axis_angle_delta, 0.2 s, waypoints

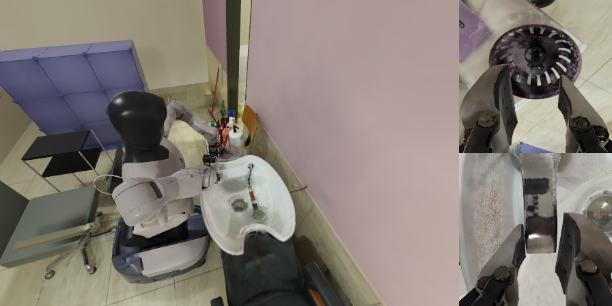R 278 -26 392, 20 57 -80, 95 -31 2, 24. L 323 461 63, 4 -4 -100, -76 -65 -1, 32. Camera 259 -670 1249, 12 69 -72, 98 -18 -1

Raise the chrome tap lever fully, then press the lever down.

right position: -0.4 -0.2 -0.7; rotation: 0.99 0.14 -0.02 1.7; gripper: 1.9
left position: -0.1 0.4 -2.5; rotation: 0.46 0.89 -0.06 0.4
